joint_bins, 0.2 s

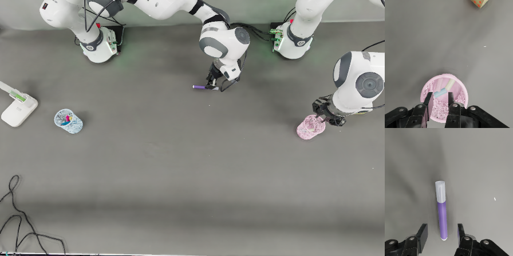R joints 62 48 11 -80 -13 107 -4, 230 69 60, -1 -34 -94, 99 -11 3, 45. L joints 47 3 -47 -137 12 131 -144, 460 536 149, -13 12 -98, 71 71 -1, 23. Camera 832 34 1057, -34 -4 -94, -1 100 -4

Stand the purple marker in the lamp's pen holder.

129 128 126 128 130 129 126 133 128 128 128 128 128 128 128 69
